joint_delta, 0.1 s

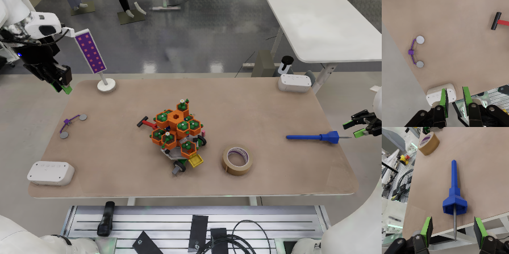R joints -3 37 -47 -100 45 66 -130, 414 -602 61, -19 83 -52, 86 -11 -50, 69. L joints -24 -25 20 -122 8 99 8, 435 403 283, 0 0 -100, -27 -96 0, 28. Camera -10 -1 721, 56 2 -83, 0 -100 -2

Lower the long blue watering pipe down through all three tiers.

R517487500472502522502501 L500500500500500500500501
